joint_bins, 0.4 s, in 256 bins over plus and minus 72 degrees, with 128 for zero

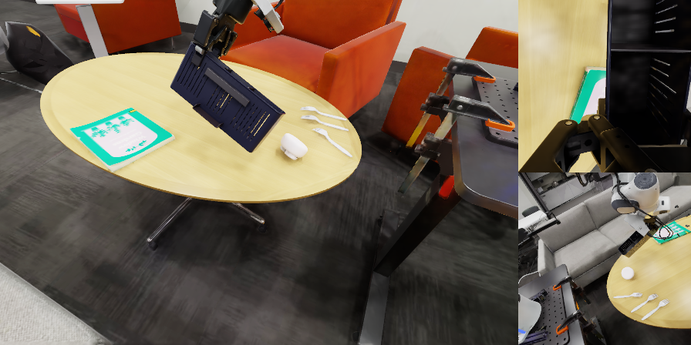R joints -4 50 14 -96 53 160 -49, 728 147 219, 33 48 -82, -13 88 46, 60. Camera 358 622 453, 29 -65 -70, -90 -44 3

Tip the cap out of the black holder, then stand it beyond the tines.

158 133 88 142 95 96 193 58
